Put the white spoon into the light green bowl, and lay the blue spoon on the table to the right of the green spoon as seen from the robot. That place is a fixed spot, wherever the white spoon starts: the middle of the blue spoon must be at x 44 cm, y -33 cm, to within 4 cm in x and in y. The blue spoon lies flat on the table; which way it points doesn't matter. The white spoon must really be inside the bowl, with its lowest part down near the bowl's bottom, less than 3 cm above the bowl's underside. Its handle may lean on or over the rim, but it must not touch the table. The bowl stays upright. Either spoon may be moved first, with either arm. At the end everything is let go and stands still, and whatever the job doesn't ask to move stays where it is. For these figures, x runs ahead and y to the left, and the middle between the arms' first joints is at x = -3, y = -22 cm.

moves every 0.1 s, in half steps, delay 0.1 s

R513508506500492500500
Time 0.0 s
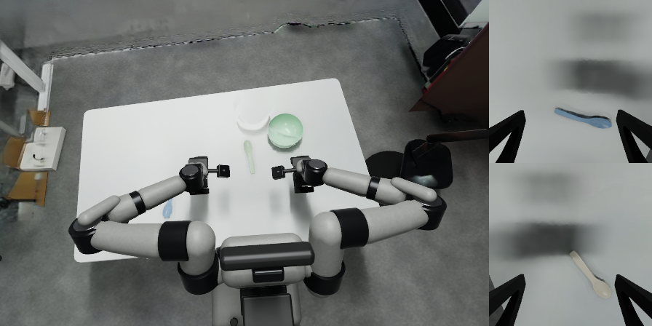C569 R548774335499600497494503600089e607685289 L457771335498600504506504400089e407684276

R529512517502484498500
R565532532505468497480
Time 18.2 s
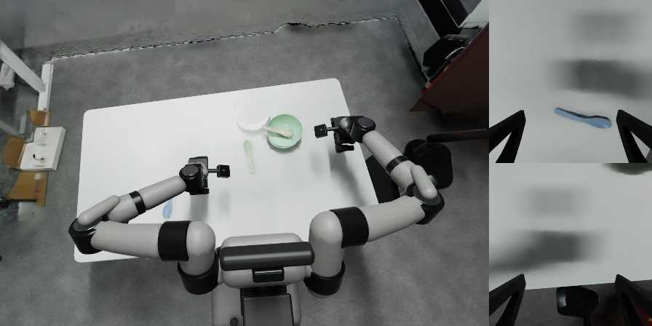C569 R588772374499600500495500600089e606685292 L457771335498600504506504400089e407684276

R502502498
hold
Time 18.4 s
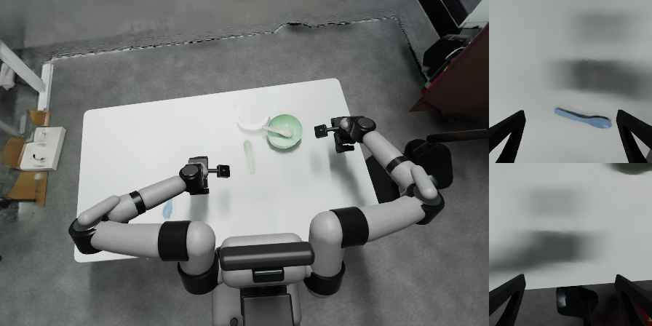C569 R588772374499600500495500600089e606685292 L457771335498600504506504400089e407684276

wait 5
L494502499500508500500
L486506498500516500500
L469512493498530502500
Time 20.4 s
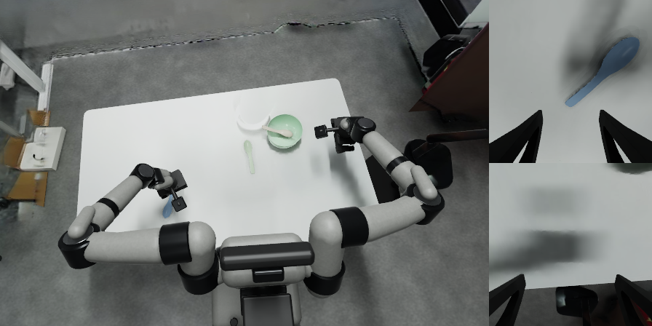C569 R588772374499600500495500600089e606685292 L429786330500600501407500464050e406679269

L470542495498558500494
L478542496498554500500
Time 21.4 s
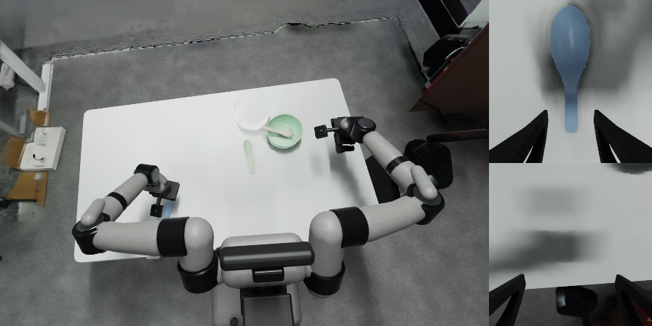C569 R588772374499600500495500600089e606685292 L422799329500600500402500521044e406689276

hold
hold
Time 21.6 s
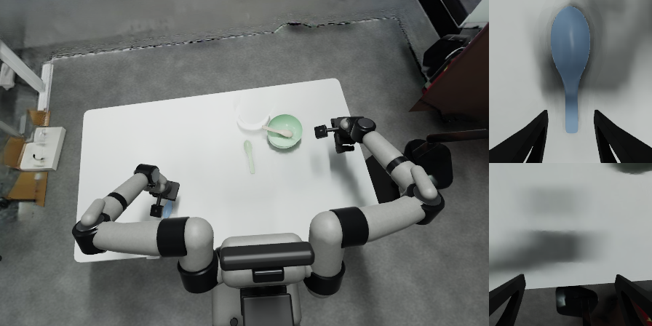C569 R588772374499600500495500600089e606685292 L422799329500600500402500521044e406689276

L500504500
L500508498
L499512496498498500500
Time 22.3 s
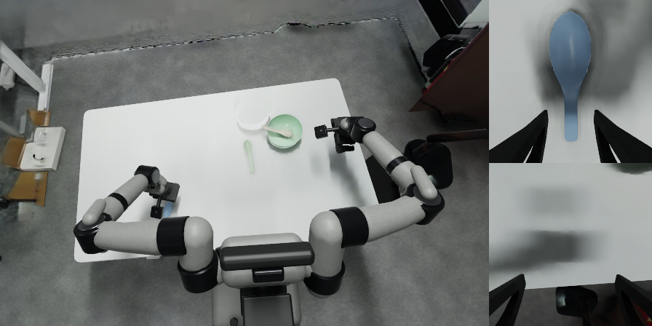C569 R588772374499600500495500600089e606685292 L422802328500600499402500521044e406691277

L500514500
L502514498
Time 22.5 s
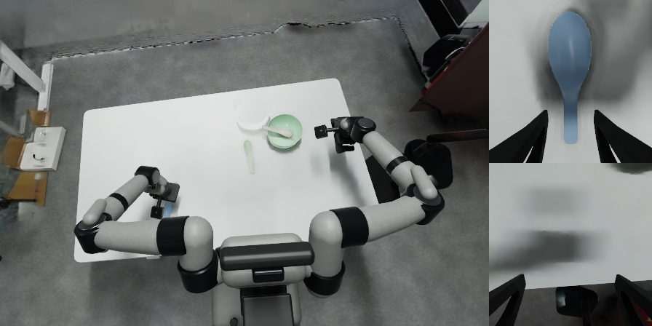C569 R588772374499600500495500600089e606685292 L422803328500600499402500521044e406691277

L502510500502498500500
L502510500
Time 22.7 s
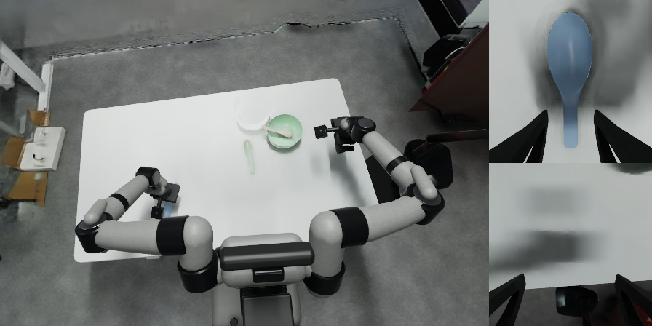C569 R588772374499600500495500600089e606685292 L422804328500600499402500520044e406692277

L500512498
L498512498
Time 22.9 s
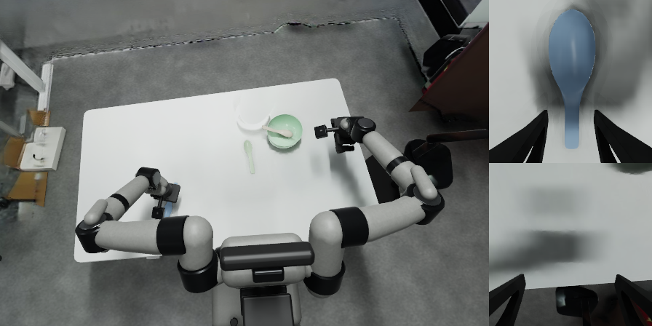C569 R588772374499600500495500600089e606685292 L422804328500600500402500520044e406692277

L498512500
L498510500
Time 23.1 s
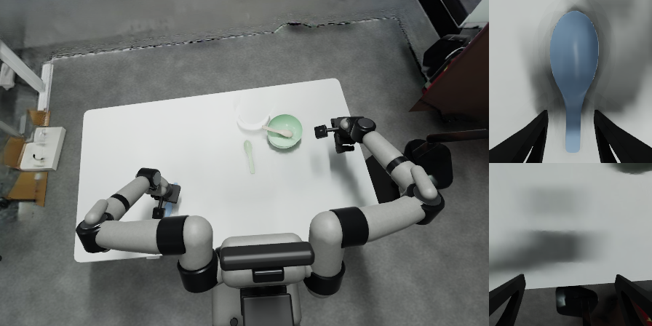C569 R588772374499600500495500600089e606685292 L422805328501600500402501520044e406693278

L498510502
L498508502
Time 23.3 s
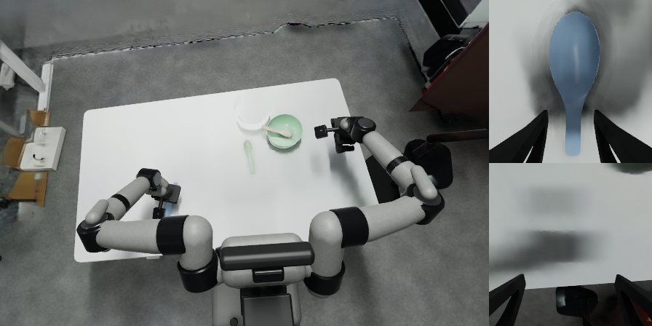C569 R588772374499600500495500600089e606685292 L422806327500600499402501520044e407693278

L498508502
L498508502
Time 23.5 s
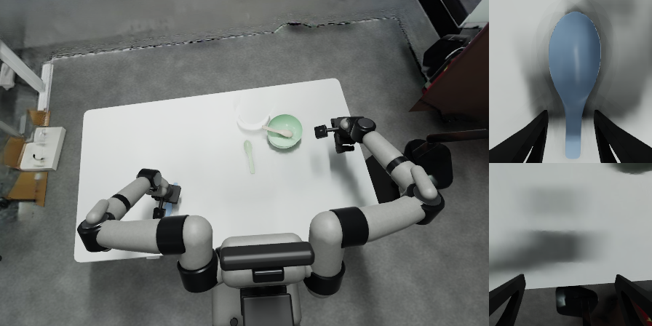C569 R588772374499600500495500600089e606685292 L422807327500600499402500520044e407694278

L498510502
L498510502
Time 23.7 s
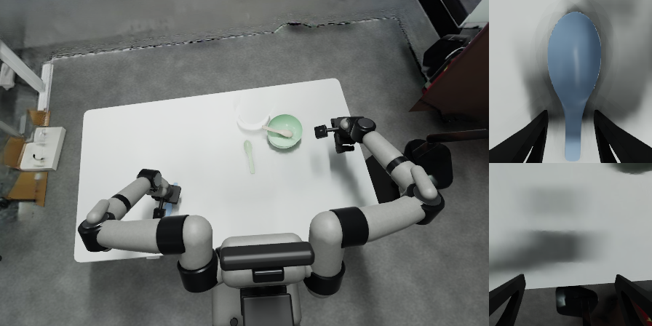C569 R588772374499600500495500600089e606685292 L422808327500600499402500520044e407694278

L500500500
L500500500500500500500
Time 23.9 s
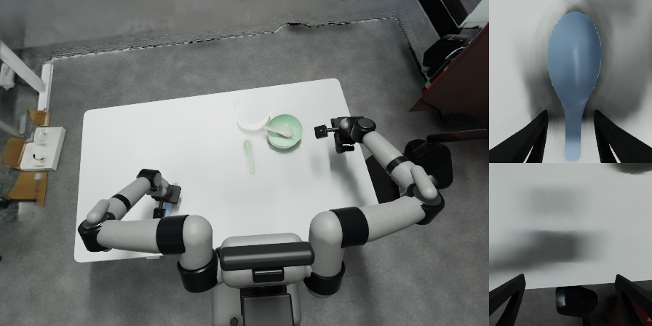C569 R588772374499600500495500600089e606685292 L422808327501600499402501520044e407694278

hold
hold
L498498500500500500460
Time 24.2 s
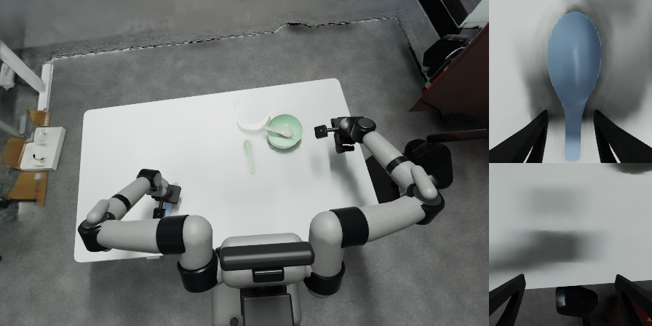C569 R588772374499600500495500600089e606685292 L422808327501600499402501520044e407694278

L500496500500500500460
L500496500500500500470
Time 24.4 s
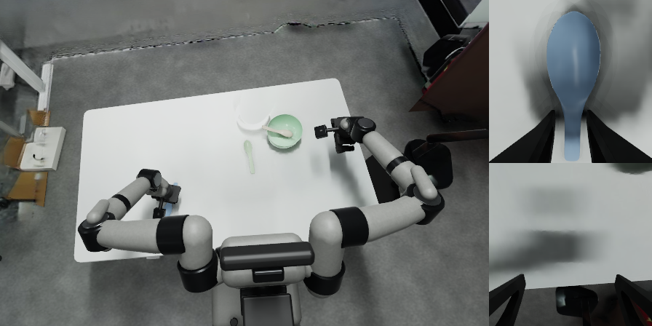C569 R588772374499600500495500600089e606685292 L422808327500600499402501520014e407694278

L500498500500500500487
L500498500500500500487
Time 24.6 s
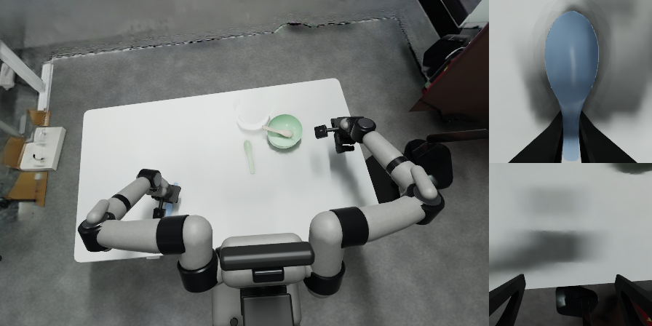C569 R588772374499600500495500600089e606685292 L422808327500600499402501520014e407694278

L502498500500500500487
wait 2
L502484502
L506470503
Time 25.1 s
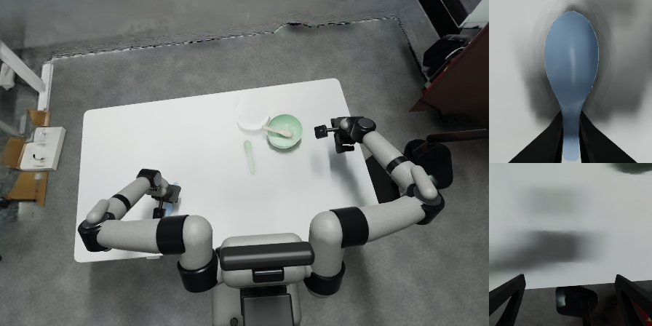C569 R588772374499600500495500600089e606685292 L422807328501600499402501520014e407693278

L534450516500498500490
L554440528500494500490
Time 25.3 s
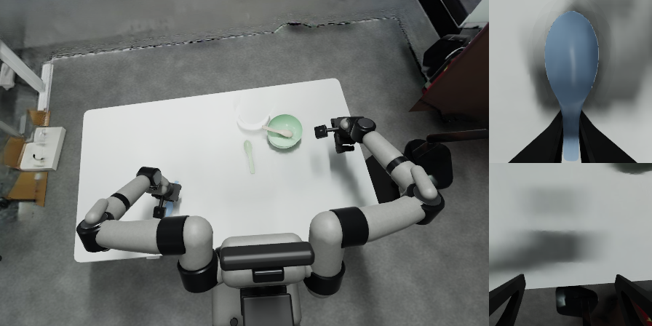C569 R588772374499600500495500600089e606685292 L424802329501600499402501518014e407691278

L588446542501480496490
L611456552501466492490
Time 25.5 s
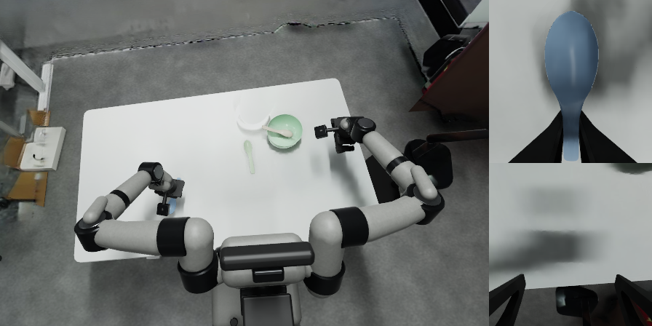C569 R588772374499600500495500600089e606685292 L430798331501600498401501514014e407690279

L624468558502462488490
L623474560502460488490
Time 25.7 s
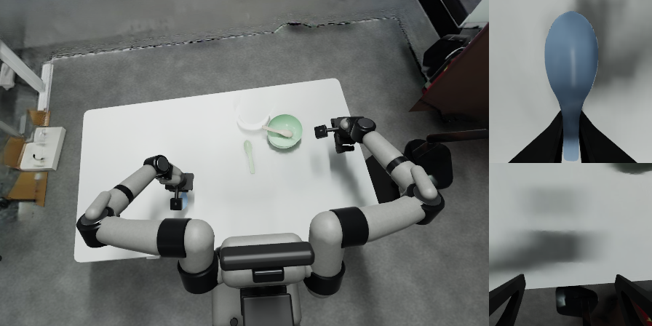C569 R588772374499600500495500600089e606685292 L441794336505600499400505500014e408690281

L622484556502460490490
L626488555504462490490
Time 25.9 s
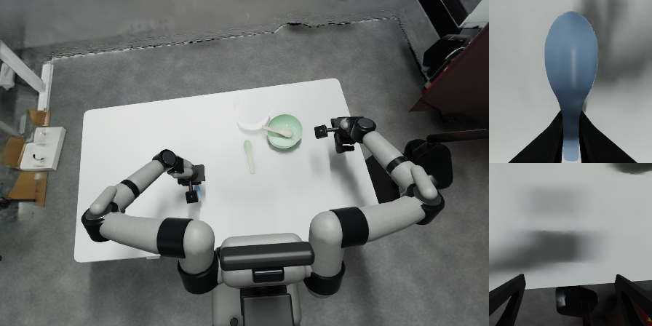C569 R588772374499600500495500600089e606685292 L456792344509600502402510481014e410692286

L627494551504462489490
L628498547502460488490
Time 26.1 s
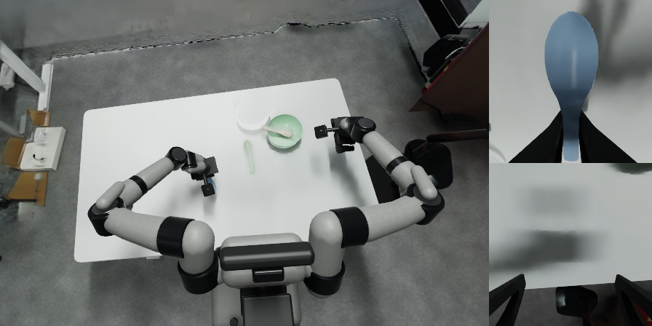C569 R588772374499600500495500600089e606685292 L468790350513599506406514468014e413695290

L628506545502460488490
L632506547504460489490
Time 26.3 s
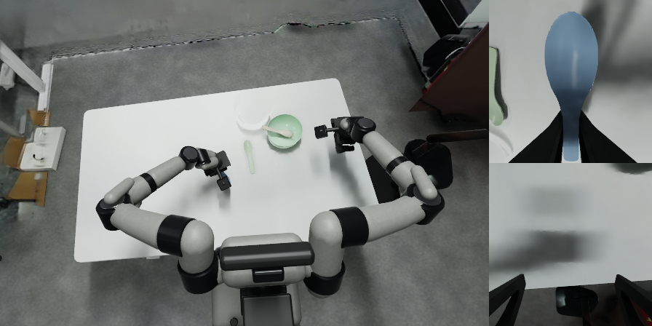C569 R588772374499600500495500600089e606685292 L477791354514599509411517457014e415699293

L634512548504460489490
L634514546504462489490
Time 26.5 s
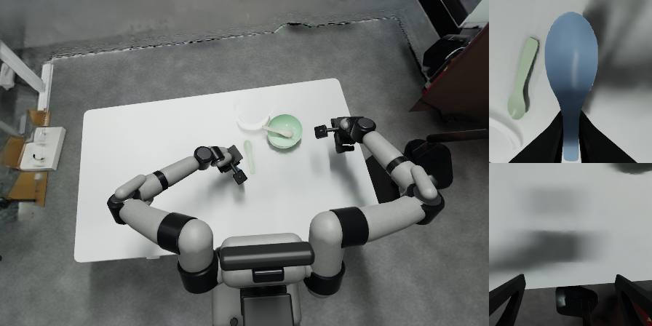C569 R588772374499600500495500600089e606685292 L489791360516598514419521445014e420705298

L627522543504468490490
L612530542503470492490
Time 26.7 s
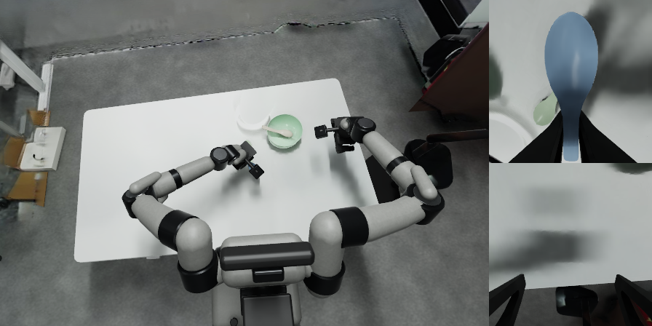C569 R588772374499600500495500600089e606685292 L502793365518597518428525436014e426712303

L595534535501484496490
L584538529
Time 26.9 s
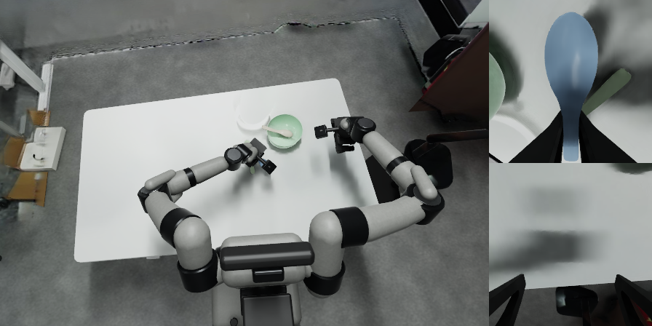C569 R588772374499600500495500600089e606685292 L514797370518596521436528429014e436720307

L559538523
L542538517
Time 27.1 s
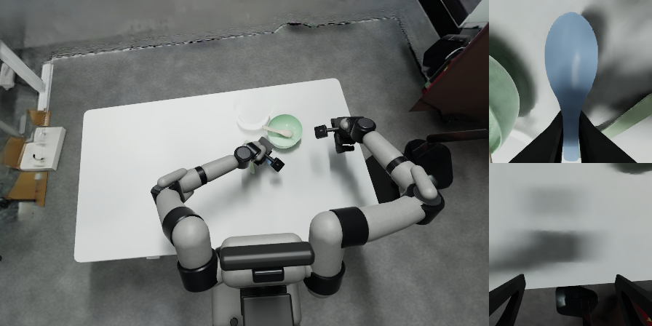C569 R588772374499600500495500600089e606685292 L520801373518596521435527429014e443723310

L527530507
L515524507
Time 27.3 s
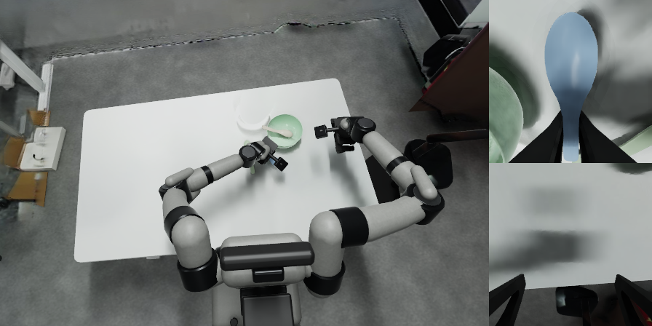C569 R588772374499600500495500600089e606685292 L522804374517596520435526429014e446725310

L510514504
L506510503
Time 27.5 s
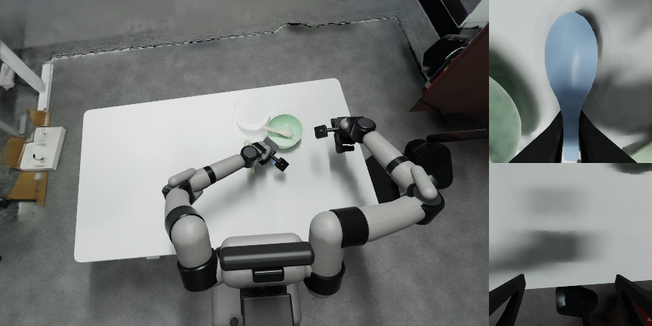C569 R588772374499600500495500600089e606685292 L523806374517596520435526429014e448726311

L504504503
L504502503
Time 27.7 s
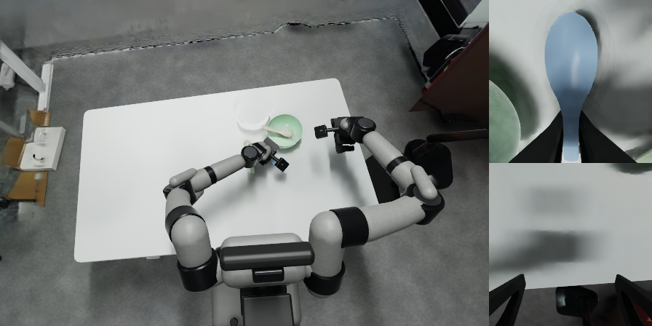C569 R588772374499600500495500600089e606685292 L523807374517596520435526429014e448727311

L504500503
hold
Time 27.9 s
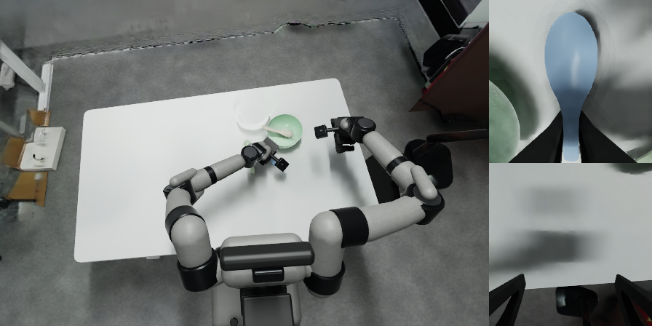C569 R588772374499600500495500600089e606685292 L523807374518596520435527429014e448727311

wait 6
L502500500500500498514
L502498500500500498513
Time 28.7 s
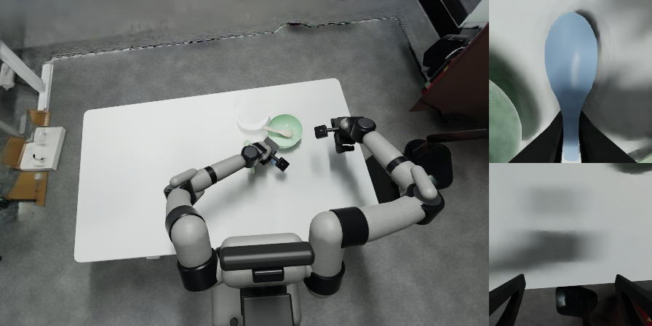C569 R588772374499600500495500600089e606685292 L524806375518596520435528429014e448727311

L499488496500500500512
L495476493
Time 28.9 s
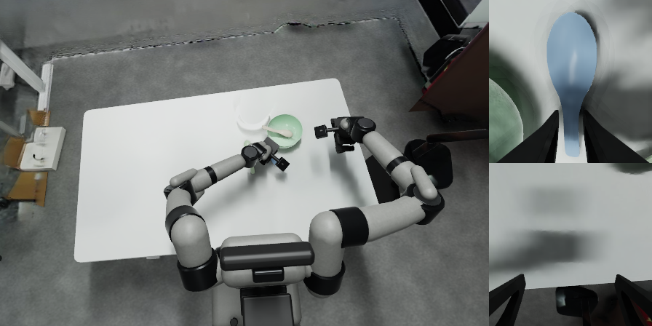C569 R588772374499600500495500600089e606685292 L524806375519596521435528429025e448727310

L488450486
L477430482
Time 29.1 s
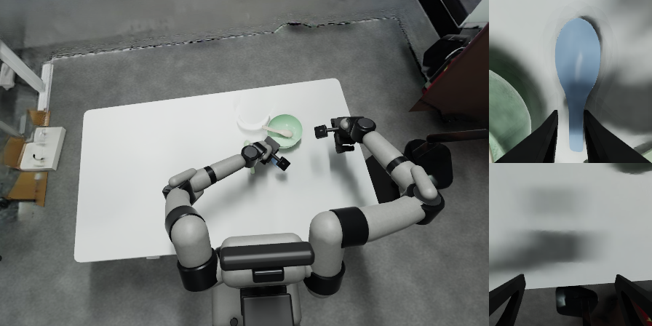C569 R588772374499600500495500600089e606685292 L524801374520596522436530429025e446725310

L474420477500498502533
L472420475499498504533
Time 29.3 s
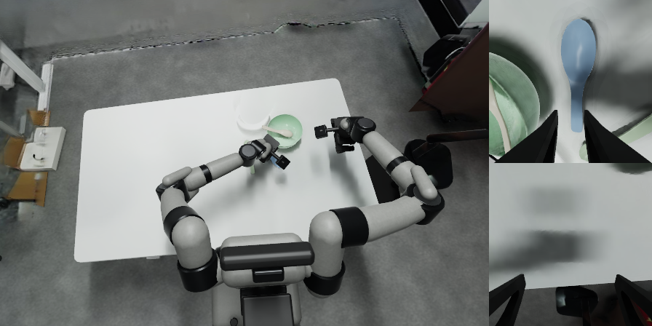C569 R588772374499600500495500600089e606685292 L523792373521595522436530429037e441721310

L474436475497500504540
L477448480497500504527
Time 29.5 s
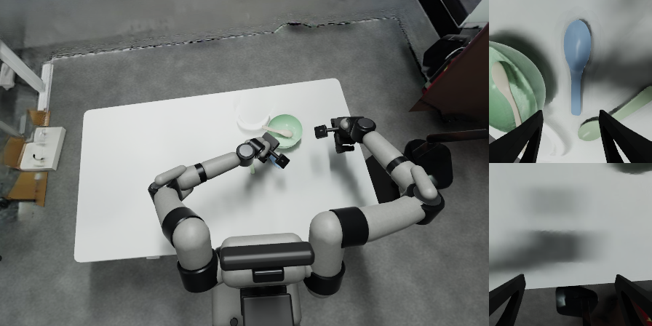C569 R588772374499600500495500600089e606685292 L521786371520595523436530429060e439718310

L480466486497500504525
L486478489498500502513
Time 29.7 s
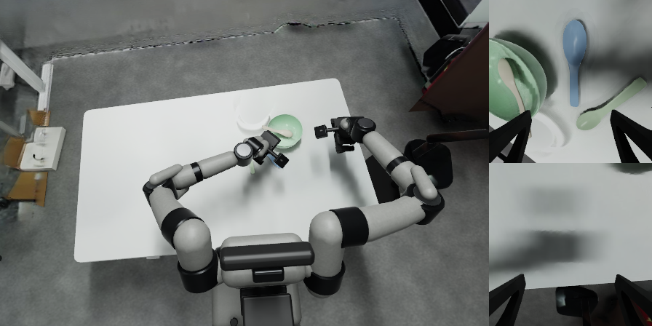C569 R588772374499600500495500600089e606685292 L520781370520595522436530429080e436715309

L492492490498500502506
L493500493
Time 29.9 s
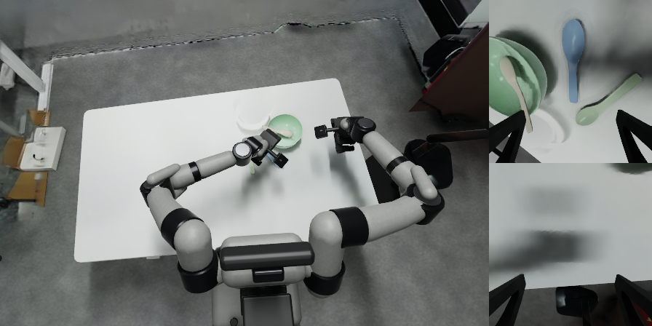C569 R588772374499600500495500600089e606685292 L519780369520595522436530430089e435714309

L495500495
L495500495
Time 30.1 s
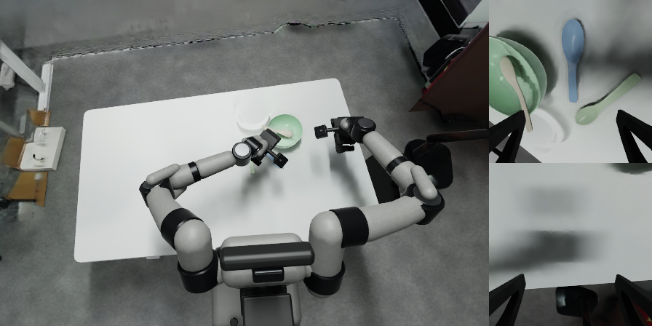C569 R588772374499600500495500600089e606685292 L519779369520595522436530430089e435713309

L495502493
L497502493
hold
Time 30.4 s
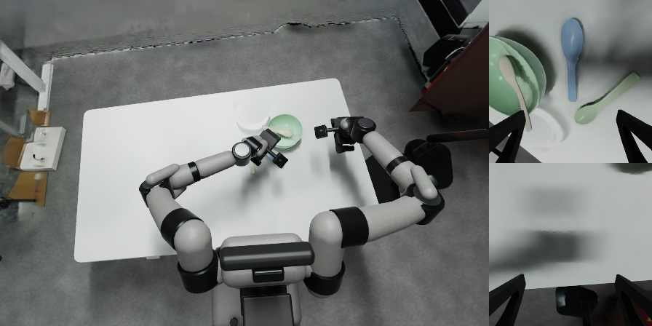C569 R588772374499600500495500600089e606685292 L519779369520596522436529429089e435713309

hold
hold
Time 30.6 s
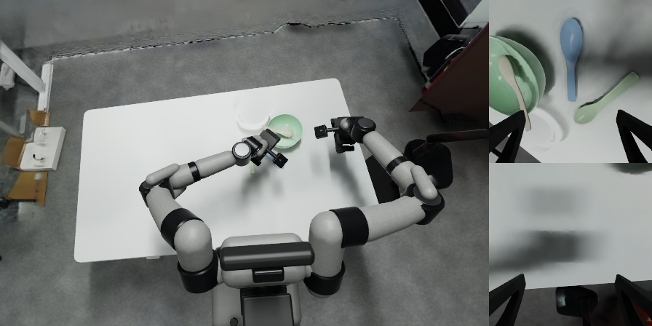C569 R588772374499600500495500600089e606685292 L518779369519596522436529429089e435713309

hold
hold
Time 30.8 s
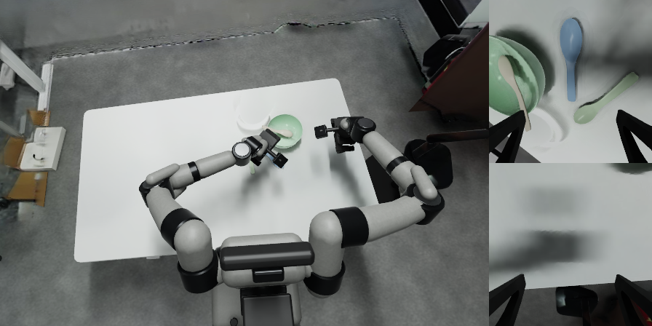C569 R588772374499600500495500600089e606685292 L518779369519596522436529429089e435713309

hold
hold
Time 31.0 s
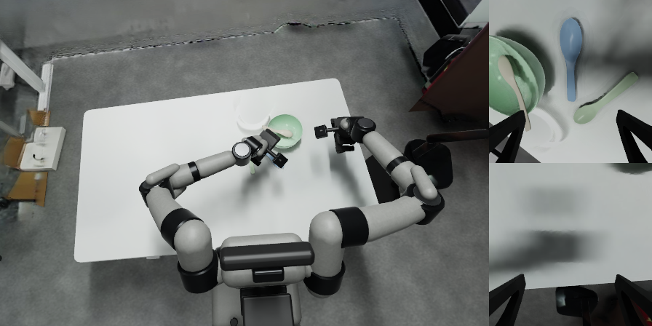C569 R588772374499600500495500600089e606685292 L518779369519596522436529429089e435713309

hold
hold
